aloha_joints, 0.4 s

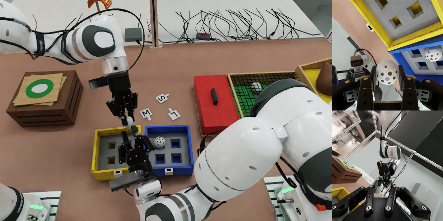R joints 89 41 11 -113 -111 71 110, 185 109 256, 91 26 33, 1 -80 60, 45. L joints -24 9 -17 -119 -30 100 -88, 246 117 232, -63 -14 -76, 68 -56 -47, 36. Camera -195 7 869, 60 -4 -80, -7 -100 0
[-0.428, 0.157, -0.303, -2.083, -0.529, 1.749, -1.530, 0.42, 1.550, 0.712, 0.187, -1.966, -1.930, 1.234, 1.926, 0.51]

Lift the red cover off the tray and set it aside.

[-0.569, -0.207, -0.500, -2.565, -0.251, 2.335, -1.745, 0.41, 1.326, 0.379, 0.294, -2.209, -1.640, 1.581, 2.065, 0.52]
